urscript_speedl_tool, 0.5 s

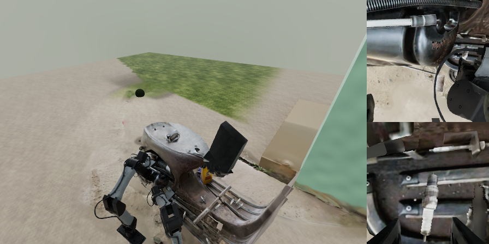R -111 1221 823, 36 78 51, 74 9 -67, 46. L -247 964 859, 28 88 39, 82 -1 -57, 98. Camera 1273, 0 51 86, 100 0 0

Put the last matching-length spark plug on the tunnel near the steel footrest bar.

speedl(in_tool([0.001, 0.000, 0.057, 0.00, 0.00, -0.01]), a=5) # right
rq_move(133) # right
speedl(in_tool([0.000, 0.000, 0.000, 0.00, 0.00, 0.00]), a=5) # left
rq_move(0) # left
